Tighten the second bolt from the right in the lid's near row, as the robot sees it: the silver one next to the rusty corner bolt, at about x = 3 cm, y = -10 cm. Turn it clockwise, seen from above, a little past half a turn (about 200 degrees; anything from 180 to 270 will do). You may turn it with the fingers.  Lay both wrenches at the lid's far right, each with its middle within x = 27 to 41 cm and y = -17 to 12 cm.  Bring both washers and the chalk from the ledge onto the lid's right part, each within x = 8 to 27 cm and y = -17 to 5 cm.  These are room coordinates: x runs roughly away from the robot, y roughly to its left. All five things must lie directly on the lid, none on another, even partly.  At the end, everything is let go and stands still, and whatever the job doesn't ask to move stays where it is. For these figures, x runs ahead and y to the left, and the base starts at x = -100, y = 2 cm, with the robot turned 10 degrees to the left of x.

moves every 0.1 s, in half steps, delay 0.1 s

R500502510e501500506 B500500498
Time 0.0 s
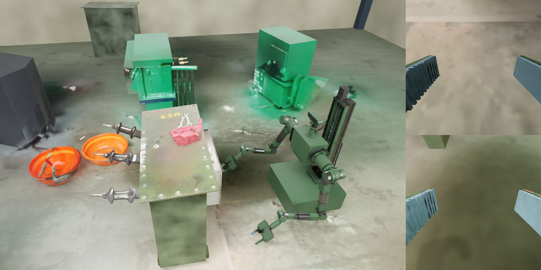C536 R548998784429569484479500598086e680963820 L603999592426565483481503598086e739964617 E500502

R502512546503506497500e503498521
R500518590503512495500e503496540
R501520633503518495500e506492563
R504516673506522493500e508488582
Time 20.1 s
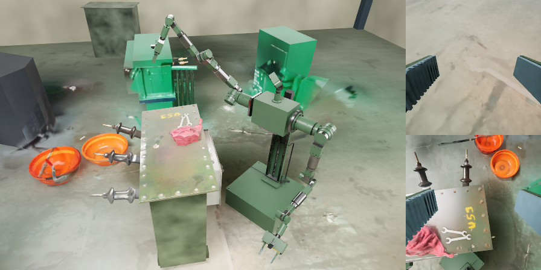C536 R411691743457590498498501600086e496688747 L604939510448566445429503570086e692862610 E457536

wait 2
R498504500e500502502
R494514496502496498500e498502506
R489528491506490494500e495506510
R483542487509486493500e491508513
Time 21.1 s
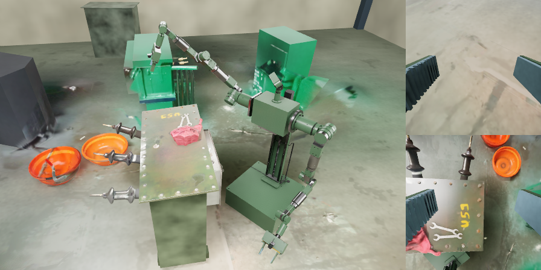C536 R406709736467594503477489597086e493691752 L604939510448566445429503570086e692862610 E457536

R494600464513466485500e485520541
R505608458513462483500e485522537
R517614455511460485500e489520541
R529620456509458485500e489522545
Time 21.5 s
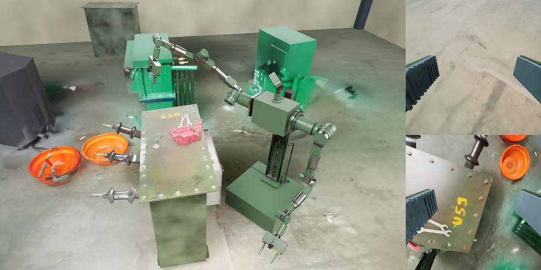C536 R406729728476597505453484587086e490694759 L604939510448566445429503570086e692862610 E457536

R543622455509458483500e487524541
R555622456507458482500e487526539
R569618457505456482500e489526539
R579610461503456482500e489526539
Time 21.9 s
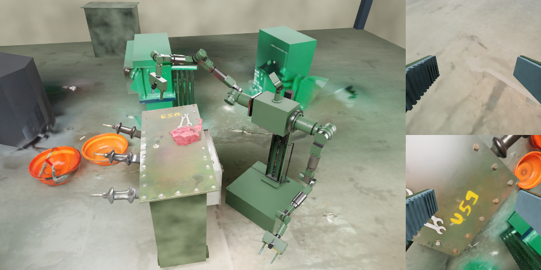C536 R419759717488599505423488562086e487700769 L604939510448566445429503570086e692862610 E457536

R587602464501458484500e491526537
R592592470501462486500e494526536
R594582474499464486500e494524532
R590572480497466486500e494522528
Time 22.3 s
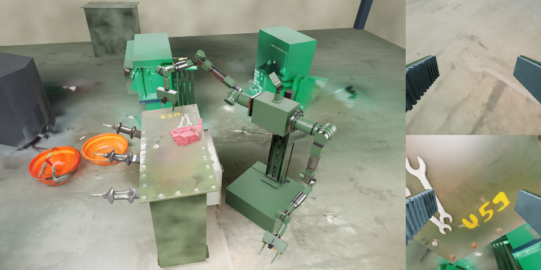C536 R439780710499600504407497536086e486705776 L604939510448566445429503570086e692862610 E457536

R583560486497470488500e496520526
R575548489499474492500e496518522
R563538492498480494500e497514516
R544526495498486494500e499510512
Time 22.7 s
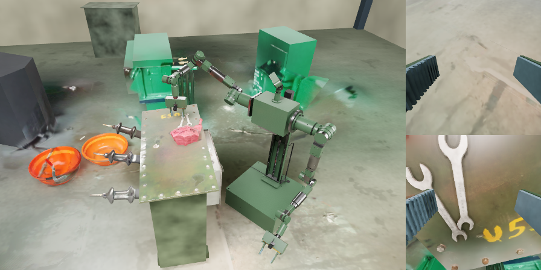C536 R455791707505600503401505516086e485709781 L604939510448566445429503570086e692862610 E457536

R524514498498492496500e499506508
R510506501e500504504
hold
hold
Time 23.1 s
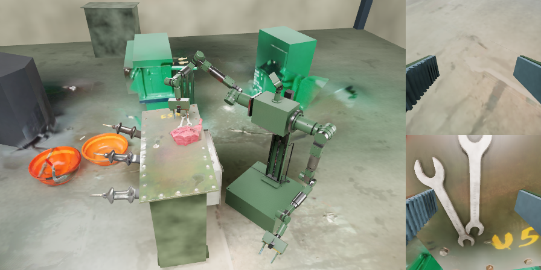C536 R459792707507600502401507513086e485710782 L604939510448566445429503570086e692862610 E457536

hold
hold
R500512498500500500460
R502524498500500500460
R502528500500498500463
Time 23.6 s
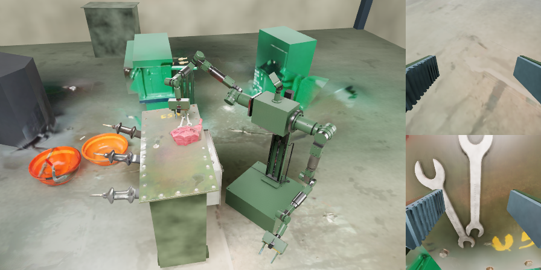C536 R459794706507600501401507512051e485710782 L604939510448566445429503570086e692862610 E457536

R502526500500498500480
R502524500500500500492
R502514500
R502512500
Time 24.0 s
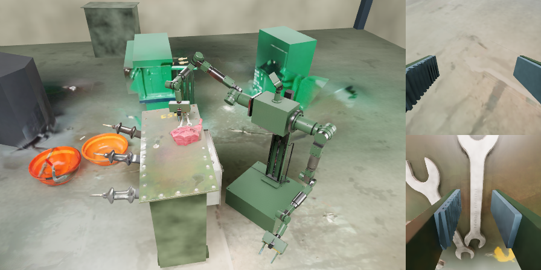C536 R459798707507600502401506511033e484712782 L604939510448566445429503570086e692862610 E457536

R502516500
R502514500
R500512500
R500510500
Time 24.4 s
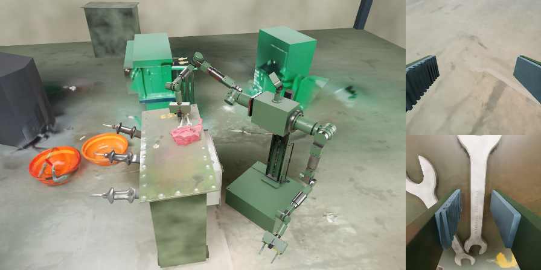C536 R460801706507600501401506511032e483712782 L604939510448566445429503570086e692862610 E457536

R500508500
R500506500
R500504500500500500468
R500502500500500500468
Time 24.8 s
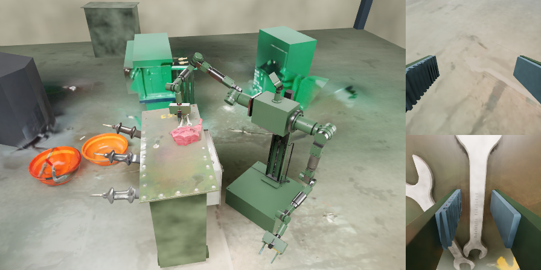C536 R460802706507600501401506511017e483713782 L604939510448566445429503570086e692862610 E457536

R500502502500500500484
R500500502500500500484
R500500500500500500484
R500490500
R500478500
R498472500
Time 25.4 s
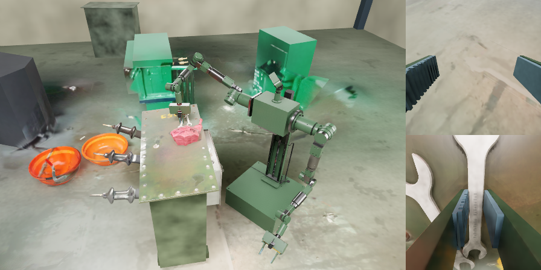C536 R460802707507600502401507512017e483713782 L604939510448566445429503570086e692862610 E457536

R498472500
R498482500
R500494498
hold
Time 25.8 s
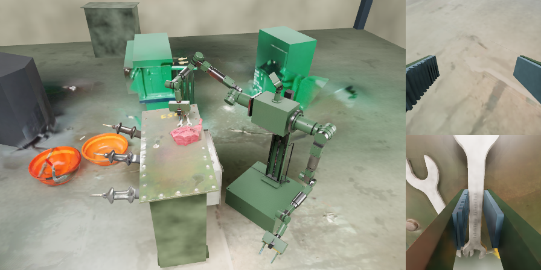C536 R459797707507600502401507512017e484712782 L604939510448566445429503570086e692862610 E457536

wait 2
R492498499e498502498
R472498496500496500490e493504491
R446496494498492502490e487508483
R424494495498490502490e482512477
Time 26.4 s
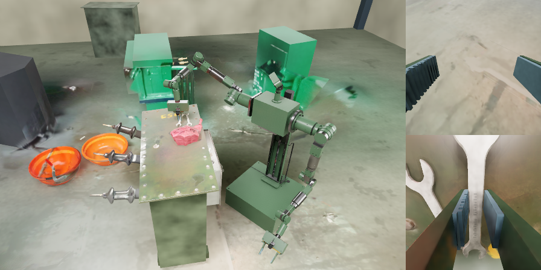C536 R453796706506600501401506509017e482713780 L604939510448566445429503570086e692862610 E457536

R408496498500490502490e476518468
R397500505500488500490e472522464
R393502513498488500490e473526462
R394506521500488500490e473530462
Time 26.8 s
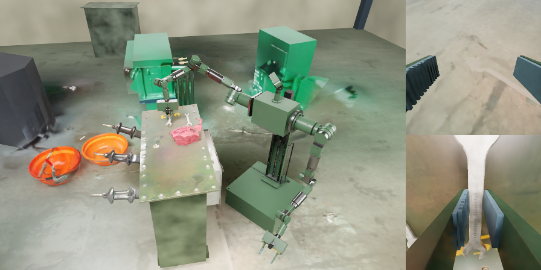C536 R431795707505600500400505499017e477717773 L604939510448566445429503570086e692862610 E457536

R400512529502488500490e471534460
R409516536500490498490e475534462
R421518541500490498490e476534466
R435520540502492498490e480532471
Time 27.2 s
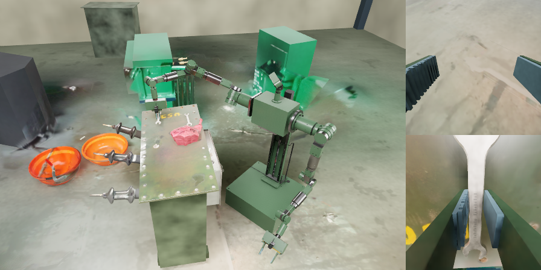C536 R410797715505600501401505489017e472723766 L604939510448566445429503570086e692862610 E457536

R449518537500494498490e484528475
R466514530500496498490e489522483
R481510519e493514489
R494506506e496506494
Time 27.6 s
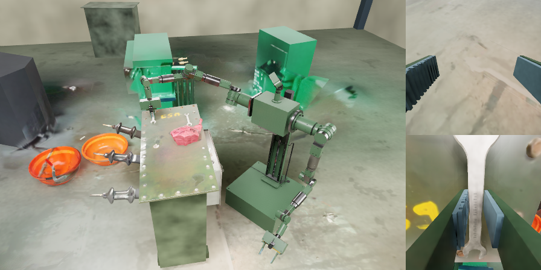C536 R402800721506600501401506486017e469728762 L604939510448566445429503570086e692862610 E457536

hold
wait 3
R500510500
R502520500500498500490
R502522500
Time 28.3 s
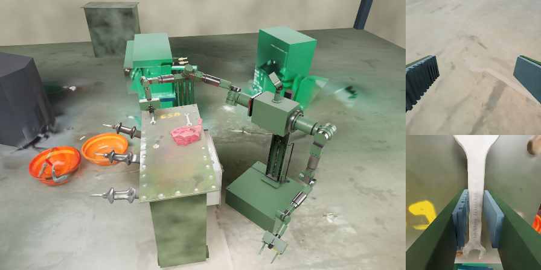C536 R402802721506600502401507485017e469729761 L604939510448566445429503570086e692862610 E457536

R500520500
R500514500
R502510500
R502512500
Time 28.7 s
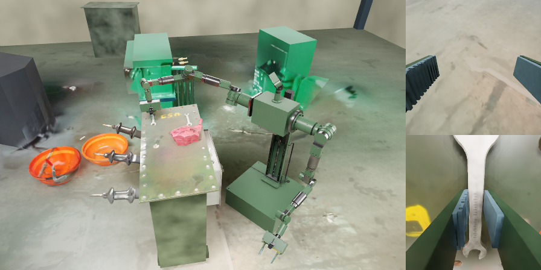C536 R403805721506600502401507485017e468730762 L604939510448566445429503570086e692862610 E457536

R500508500500500500514
R500502500500500500513
R500500500500500500506
hold
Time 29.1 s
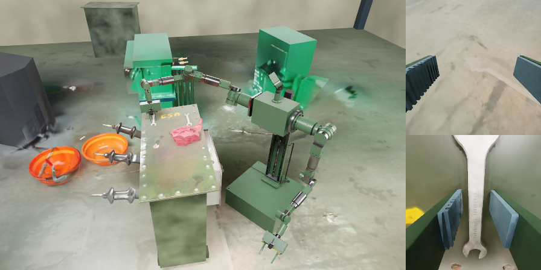C536 R403806721506600502401507485030e468730762 L604939510448566445429503570086e692862610 E457536

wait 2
R500490500
R498476500
R498474500500500500516
R498474500500500500516
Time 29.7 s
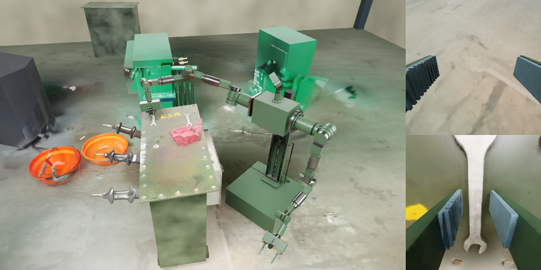C536 R402803721507600502401507485042e468729762 L604939510448566445429503570086e692862610 E457536

R498476500
R500488500
hold
hold
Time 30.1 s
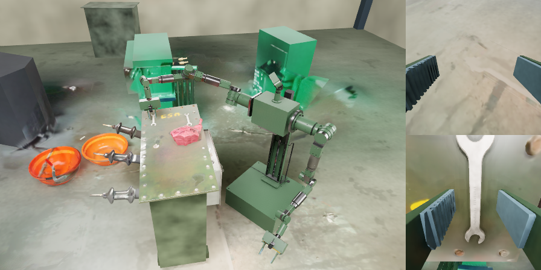C536 R402800721507600502401507485046e469728761 L604939510448566445429503570086e692862610 E457536

hold
R502498496e500498498
R513494491e504494504
R527488484e509486517
R540484479498498500500e514480525
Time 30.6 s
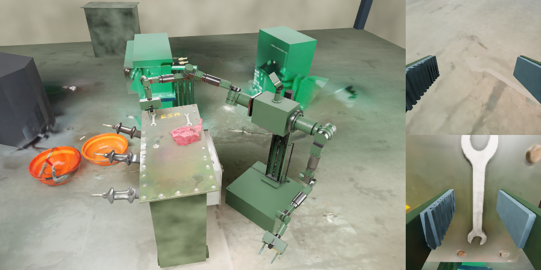C536 R405798718507600501401507485046e470726763 L604939510448566445429503570086e692862610 E457536

R552480475e518474533
R566478476498496502500e521472540
R578478477e525470546
R588478480e527472546
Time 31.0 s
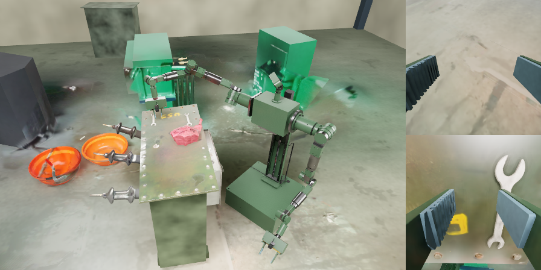C536 R420794713506600501402506483046e474721770 L604939510448566445429503570086e692862610 E457536

R597482485e529476548
R605488489498496500500e530478552
R609492495e533482550
R608496503e531486550
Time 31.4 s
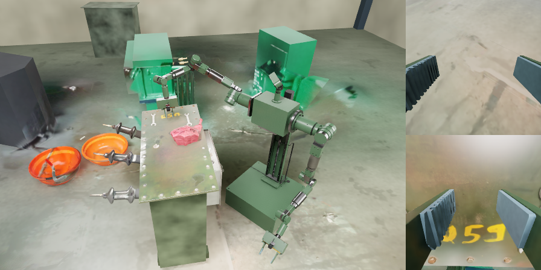C536 R442791711506600500402506481046e481716781 L604939510449566445429503570086e692862610 E457536

R604500509500498500500e529490546
R595504513e525494540
R583508514502498500500e522498536
R569508513e518500527
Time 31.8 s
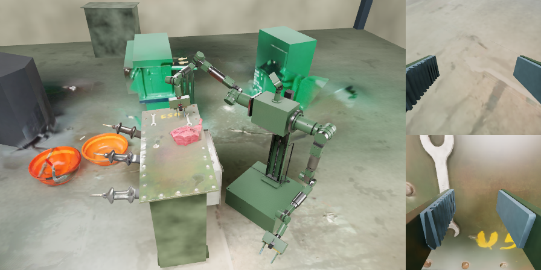C536 R463792713507600501402507481046e486714790 L604939510448566445429503570086e692862610 E457536

R551506512e515500521
R530504508e509500513
R510500503e502500504
hold
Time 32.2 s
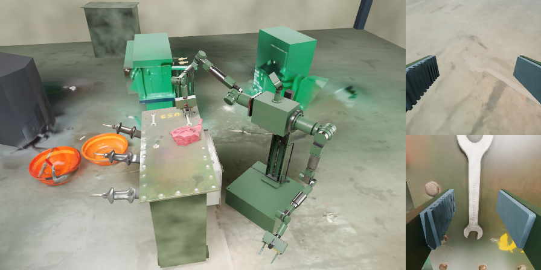C536 R470793715506600502402507480046e489714793 L604939510448566445429503570086e692862610 E457536

hold
hold
hold
R500514500500500500486
R502524502500500500486
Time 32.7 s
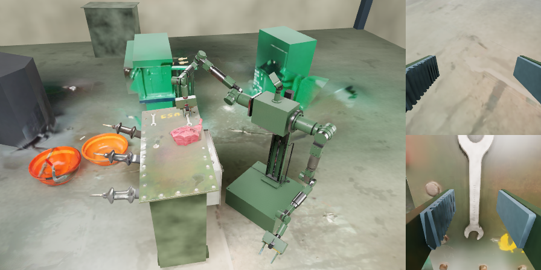C536 R471794715506600501402506480036e488714794 L604939510448566445429503570086e692862610 E457536

R502524502
R502524502
R502522502502502500500
R502518502
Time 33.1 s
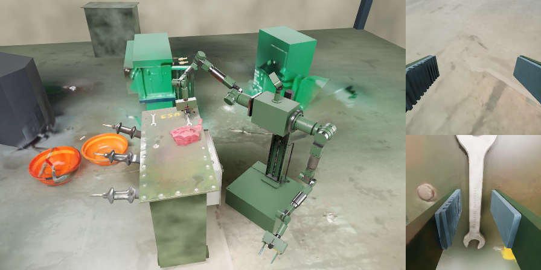C536 R471799715506600501402507481032e488716794 L604939510448566445429503570086e692862610 E457536

R502514500
R502512500
R500510500
R500508500
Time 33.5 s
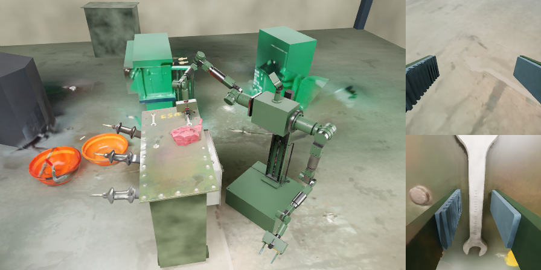C536 R471801715506600502402506481032e487716794 L604939510448566445429503570086e692862610 E457536

R500506500
R500502500500500500468
R500500500500500500468
R500502500500500500484
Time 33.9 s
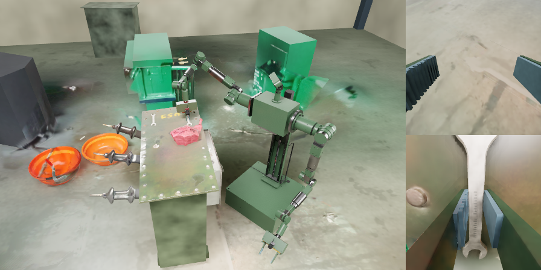C536 R471802715506600502402506481017e487716794 L604939510448566445429503570086e692862610 E457536

R500502500500500500484
R500500500500500500484
R500488500
R500476500
R498474500
R498474500
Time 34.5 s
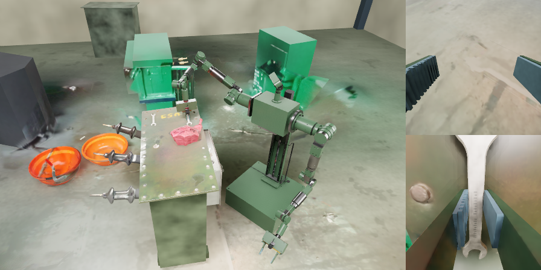C536 R471799716507600502402507482017e488715794 L604939510448566445429503570086e692862610 E457536

R500482500
R500494500
hold
hold
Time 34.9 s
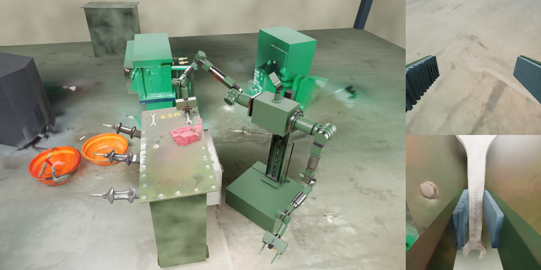C536 R471797716507600502402507482017e488715793 L604939510448566445429503570086e692862610 E457536

hold
R490500497e498502498
R464498494e491502487
R434496491498502498490e486502477
R408498494e478504468
R388502498500504498490e473508460
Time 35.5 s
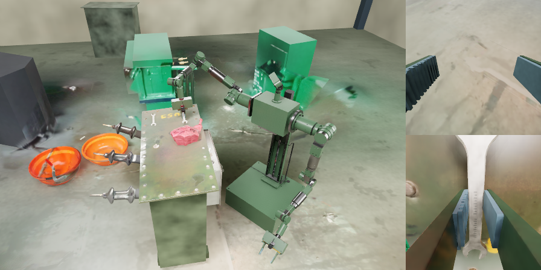C536 R458795714507600501402507482017e485715789 L604939510448566445429503570086e692862610 E457536

R377506506e469512456
R377512514e469516456
R384516522500504500490e471518456
R396516527e475518460
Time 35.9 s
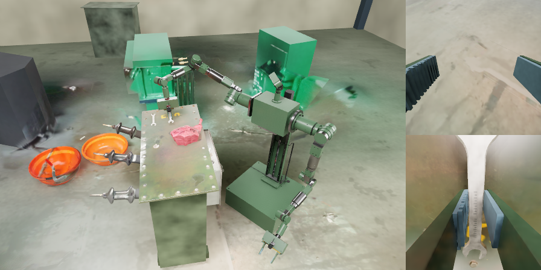C536 R431797717507600500402507484017e479718780 L604939510448566445429503570086e692862610 E457536

R414516528502502502490e476520464
R436514524e482518473
R465508516e489510483
R488504505e495504492
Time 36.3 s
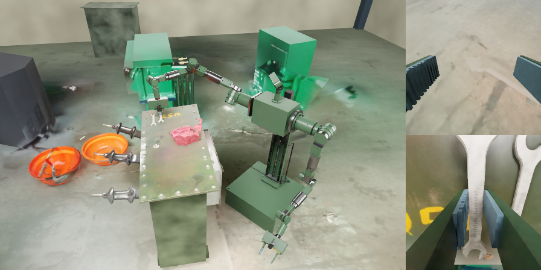C536 R416799722506600501401506485017e475721775 L604939510448566445429503570086e692862610 E457536

hold
hold
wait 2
R502512502502502500490
R502522502
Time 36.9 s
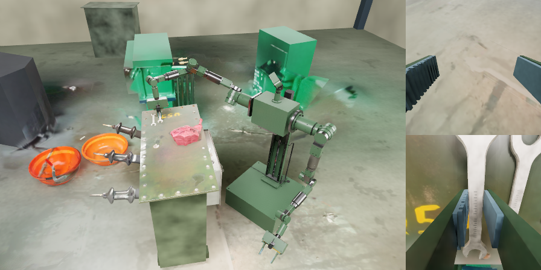C536 R416800722506600501401507485017e475722774 L604939510448566445429503570086e692862610 E457536

R502522500
R502520500
R500514500
R500512500
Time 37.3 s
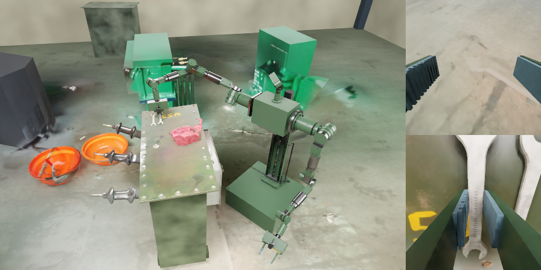C536 R417804722507600502401507485017e474722774 L604939510448566445429503570086e692862610 E457536

R502512500
R502508502500500500514
R500502500500500500513
R498500500500500500506
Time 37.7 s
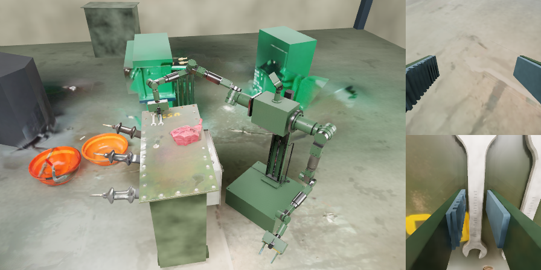C536 R417805722507600502401507485030e474723775 L604939510448566445429503570086e692862610 E457536

hold
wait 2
R500488500
R500476500
R498474500500500500516
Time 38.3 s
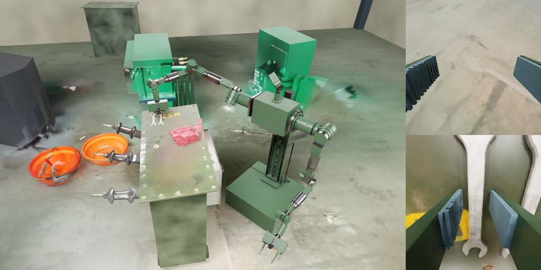C536 R417804722507600502401507486030e474722774 L604939510448566445429503570086e692862610 E457536

R496472498500500500516
R498476498
R500490500
hold
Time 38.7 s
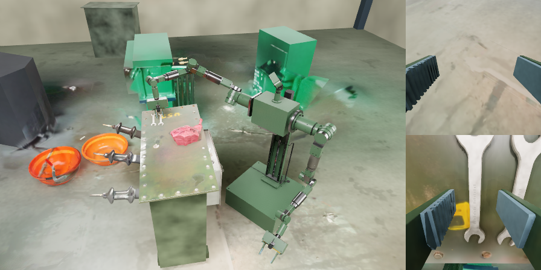C536 R416799722507600502401507486045e475721773 L604939510448566445429503570086e692862610 E457536

hold
hold
R508488474500492500500e499494488
R533460406496474504500e501478462
R574426325489448509500e507456432
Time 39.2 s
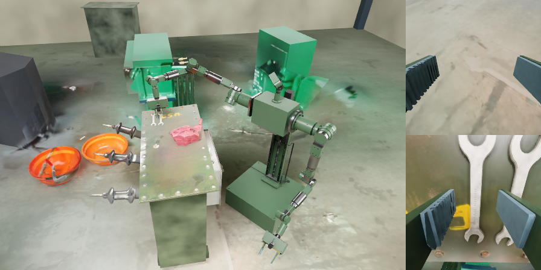C536 R419796714506600502403506478045e476718768 L603939510448566445429503570086e692862610 E457536

R628400268489426511500e516440405
R687388248491410513500e528430382
R745392258493398516500e547424371
R651442372497442510500e531456424
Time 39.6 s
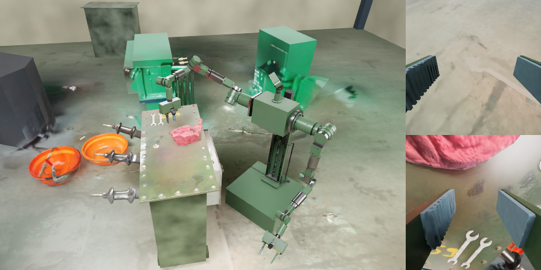C536 R458773662497600494437494422045e481706748 L604939510448566445429503570086e692862610 E457536

R669456397501440510500e539460422
R762452381505410516500e567444389
R792462402505404518500e580442383
R746486451507418517500e577456405
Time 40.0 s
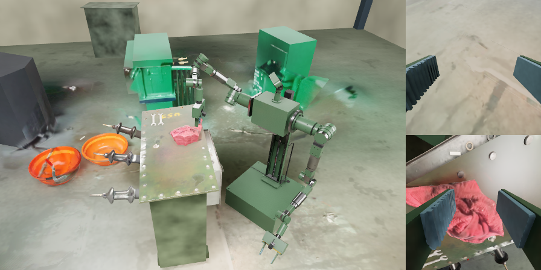C536 R499764643492599493482492402045e490696730 L604939509449566445429504570086e692862609 E457536

R686500483507438513500e563470428
R606504497505464508500e539484457
R538502501502486502500e515494483
R506500500
